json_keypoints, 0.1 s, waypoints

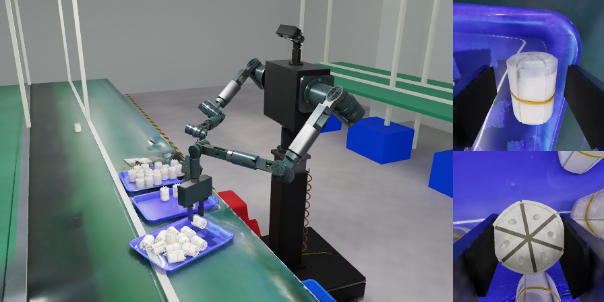R 539 -8 57, 35 -2 -94, -4 -100 1, 36. L 545 212 51, 0 0 -100, -88 -47 0, 50. Camera 950 1675 884, -32 -88 -34, -94 35 0
{"right": {"points": [497.4, -5.4, 169.3, 540.4, 20.0, 56.7, 538.3, -35.5, 57.0]}, "left": {"points": [544.6, 211.9, 171.4, 514.0, 195.7, 51.2, 576.3, 228.6, 51.6]}}

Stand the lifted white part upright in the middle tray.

{"right": {"points": [497.3, -6.4, 163.2, 541.1, 30.8, 51.1, 537.8, -45.8, 50.6]}, "left": {"points": [554.2, 217.9, 165.1, 523.3, 201.3, 45.2, 584.2, 234.2, 45.0]}}
